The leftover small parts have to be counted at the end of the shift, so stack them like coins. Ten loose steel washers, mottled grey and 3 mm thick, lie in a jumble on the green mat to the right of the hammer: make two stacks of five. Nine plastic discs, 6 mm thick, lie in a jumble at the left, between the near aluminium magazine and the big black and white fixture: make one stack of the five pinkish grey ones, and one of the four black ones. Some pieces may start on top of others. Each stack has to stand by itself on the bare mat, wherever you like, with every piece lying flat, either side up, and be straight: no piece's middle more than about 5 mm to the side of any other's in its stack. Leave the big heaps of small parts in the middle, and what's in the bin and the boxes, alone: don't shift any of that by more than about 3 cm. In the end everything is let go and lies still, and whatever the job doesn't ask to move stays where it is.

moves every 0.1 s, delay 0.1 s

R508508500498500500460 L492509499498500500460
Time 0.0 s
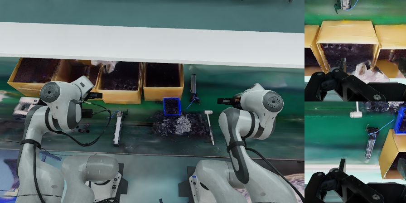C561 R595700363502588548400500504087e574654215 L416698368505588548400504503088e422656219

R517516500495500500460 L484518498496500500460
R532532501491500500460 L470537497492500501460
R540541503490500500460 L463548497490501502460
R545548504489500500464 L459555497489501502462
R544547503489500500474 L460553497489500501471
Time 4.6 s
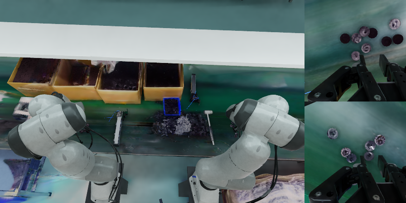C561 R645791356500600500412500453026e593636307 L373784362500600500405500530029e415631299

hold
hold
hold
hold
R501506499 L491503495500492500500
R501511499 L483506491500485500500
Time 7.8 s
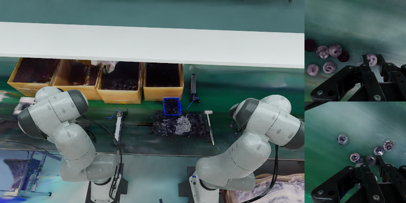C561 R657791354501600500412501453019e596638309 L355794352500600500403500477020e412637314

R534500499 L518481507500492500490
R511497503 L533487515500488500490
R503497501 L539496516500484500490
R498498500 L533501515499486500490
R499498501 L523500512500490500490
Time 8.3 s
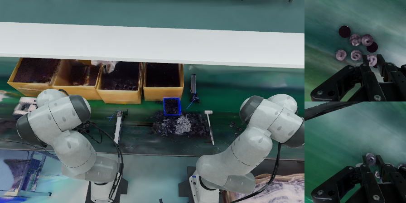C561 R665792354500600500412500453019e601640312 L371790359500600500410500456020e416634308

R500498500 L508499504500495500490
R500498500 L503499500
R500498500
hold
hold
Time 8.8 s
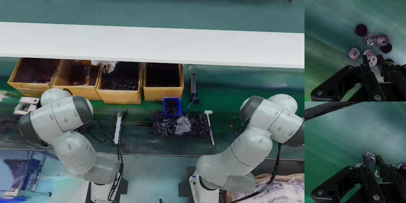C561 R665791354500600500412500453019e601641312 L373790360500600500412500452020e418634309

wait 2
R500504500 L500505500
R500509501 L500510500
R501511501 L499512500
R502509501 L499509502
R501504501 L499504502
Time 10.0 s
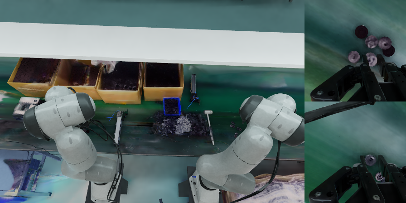C561 R665795354500600500412500453026e603642314 L373793360500600500412500453028e418635313

R501497500 L500497501
R501494500 L500494499
R489489509 L505490495500490500500
R478486518 L510490491500481499500
R459490534 L518495484500470500500
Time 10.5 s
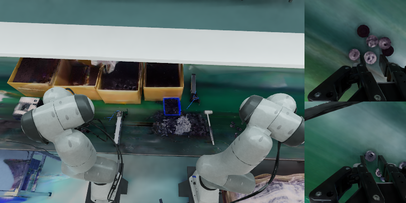C561 R661791358499600500412500453026e600641313 L375790359500600500419500441029e418634308

R451497542 L522498480500460500500
R458501536 L520500483500466501500
R472501526 L516499487500472500500
R493500509 L507499493500487500500
R499500503
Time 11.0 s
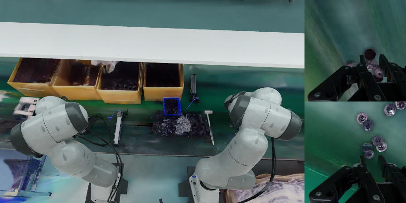C561 R644791374500600500412500453026e593640315 L382790352500600500459500409029e417631300

hold
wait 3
R501506500 L499507501
R501512500 L499514501
R500514501 L500516501
R499510502 L501512502
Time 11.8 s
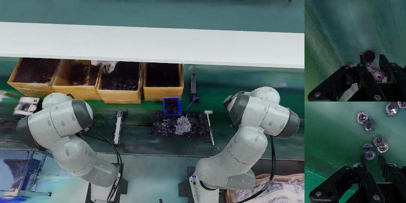C561 R644795373500600499412499453026e594641317 L382795351499600499459499409029e419632305

R499504501 L499503502
R500502500 L499501500
R501502500 L502501500500500500471
R500502501 L501501500500500500471
R499501501501500500474 L500501500500500500473
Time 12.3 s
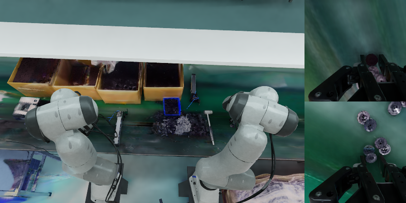C561 R644796373500600499412499453026e594643319 L382796352500600500459500409020e421634311

R499501501501500500474 L500500500500500500480
R500501500501500500477 L500500500500500500480
R500500500501500500481 L500500500500500500480
R499500500500500500481
R499500500500500500481
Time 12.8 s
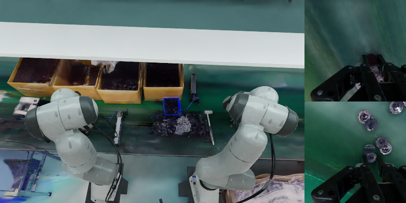C561 R644796374500600500412500453019e594643319 L382796352500600500459500409020e421634310

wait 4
L500497500
L500493500
R500497500 L500485500
R500494500 L501480499
R501485499 L488487503500498499490
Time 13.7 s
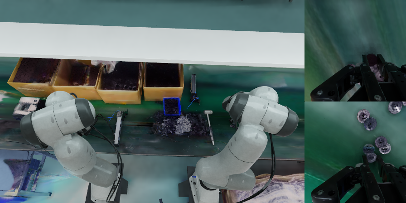C561 R644795374500600500412500453019e594642318 L382791353499600500459500409020e420633307

R502478499 L474495507500495499490e504503511
R515484488503512501490 L462501515499494500490
R528495478506523501490 L460502520499493500490
R544502465509532503490 L464501516500494499490
R546500465510537504490 L473499510500496499490
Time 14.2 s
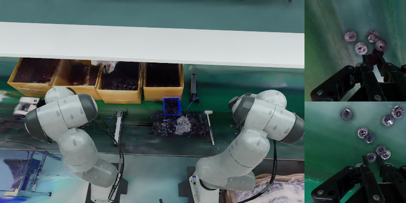C561 R654790364499600507401500483019e596639312 L364790359499600500469500405020e421635312

R537498473509530505490 L490500505
R526498482507520504490 L499501502
R510499496504510502490
R504499501
R500500503
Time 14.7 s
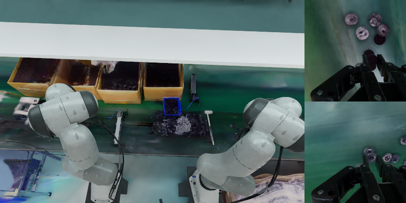C561 R665790355497598517401494516019e602639308 L361790360499600499471499404020e420636316

R502500501
R503500500
R503499500
R502499501
hold
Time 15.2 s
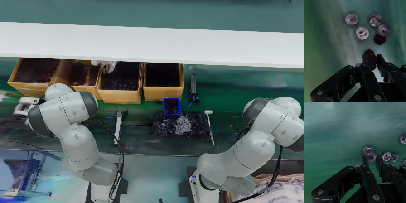C561 R665790356498598517401495516019e603639309 L361790360500600500471500404020e420637316

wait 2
R500505500 L500505501
R500511500 L500510501
R500511500 L499511501
R501507501 L499508501
R500502501 L499503501
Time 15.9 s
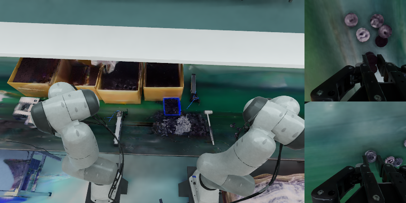C561 R666794355498598517401495516019e604641311 L362793360500600500471500404020e420638319

L499503500
R500501501500500500514 L499502501500500499514
R500501501500500500508 L500502501500500500509
R500500501500500500508 L499501500500500500509
hold
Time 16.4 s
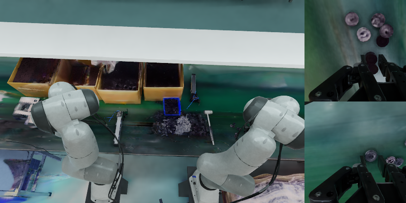C561 R666794355497598517401495516026e604641311 L361793360500600500471500404030e420638319

R500496500 L500497500
R500493499 L500493501
R490492494497505500500 L494490501500496500500
R478493489494510501500 L489491500500492499500
R463496484491517501500 L485495500500491499500
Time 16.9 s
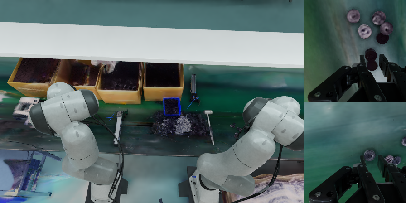C561 R662792354498599514403494524026e602639309 L359791360500600501477500403029e420638318

R473497488494513500500 L492498501500495500500
R468499484492515500500 L492501500499495500500
R472499485492518500500 L496501500500497500500
R467499485491515499500 L496500500
R482497493496507499500
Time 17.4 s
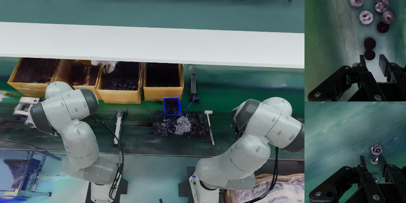C561 R645791347500600501414499551026e594636306 L355790361500600500484500401029e419638319

R499498496
R504499498
hold
R498500500
hold
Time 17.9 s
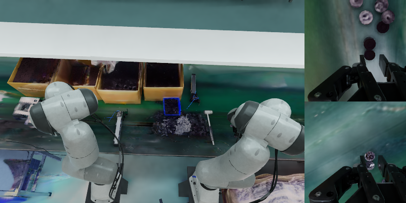C561 R645791346500600500415500553026e592635305 L355790361500600500483500401029e419639320

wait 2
R500506500 L500507500
R500512501 L500513500
R501514501 L499515500
R502510501 L499511502
R501504501 L499505502
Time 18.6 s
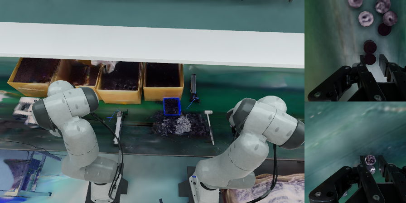C561 R645795346500600499415500553026e593637309 L356795361500600501483501401029e418641323

R501503500 L499503500
R501503501 L499502500499500500471
R501503501 L499501501499500500471
R501501501500500500473 L499501501499500500473
R501501500500500500473 L500500500500500500480
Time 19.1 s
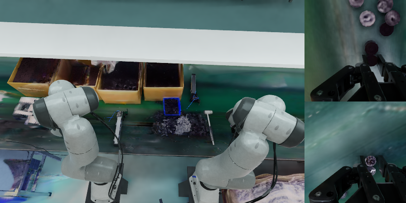C561 R645796346500600500415500553023e593637310 L355795361500600500483500401021e418642324

R501501500500500500477 L500501499499500500480
R501501500500500500481 L500500500500500500480
R501501500500500500481
R500501500500500500481
hold
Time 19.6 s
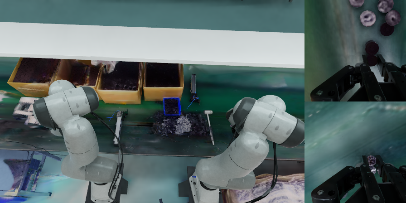C561 R645796346500600500415500553019e593637310 L355796361500600500483500401021e418641323

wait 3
L499497500
L498493500
R500497499 L500482500
R499494498 L502474500
R504487507500507500490 L515481498
R509482518500515500490 L526494496
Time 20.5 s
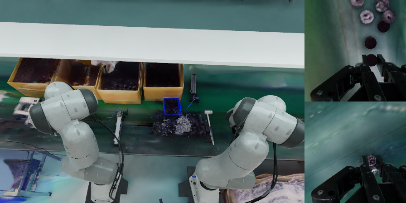C561 R646794347500600500418500557019e593637309 L357788361501600501483501401021e419638318

R507488516500510500490 L519502497
R502496505 L505500500
R500501496 L496498500
hold
hold
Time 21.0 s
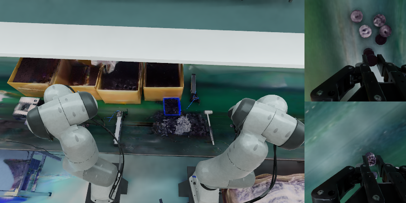C561 R647792351500600500423500563019e592636308 L361788360500600500484500401021e420636314

hold
hold
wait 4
R499505500 L500505500
R499510500 L500511500
R500511501 L499512500
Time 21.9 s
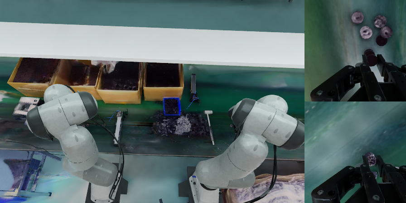C561 R647793350500600500423500563019e592636308 L362790360501600500483500401021e420636315

R502508501 L499508501
R502504502 L499503501
R502503500 L498502500
R501503501500500500514 L499502500500500500514
R500502501500500500508 L500501501500500501509
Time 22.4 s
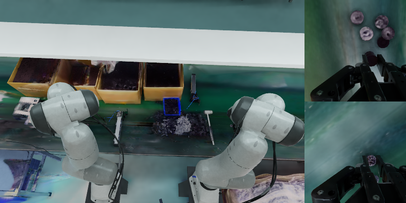C561 R647795350500600500423500563019e593638311 L362792360501600500483500401021e420638318

R501501501500500500508 L499501500500500501509
hold
R501498501 L499497499
R500494501 L499493500
R500490509500502500500 L504492501
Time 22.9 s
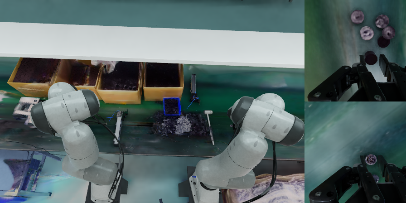C561 R648794351500600500423500563026e592638312 L361791360499600500483500401029e421637317

R499487518500504500500 L510493500
R499493534499506500500 L528496503
R500499543499508500500 L545498507
R501503538499507500500 L544502508
R500502527500505500500 L530504504
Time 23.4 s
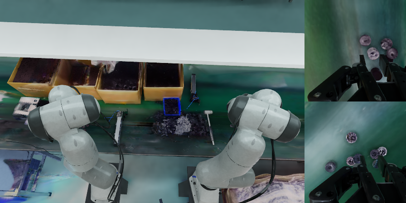C561 R648791367500600500430500571026e590639314 L377790363500600500483500401029e423634311

R500499510 L511502501
R500499502 L504500501
hold
hold
hold
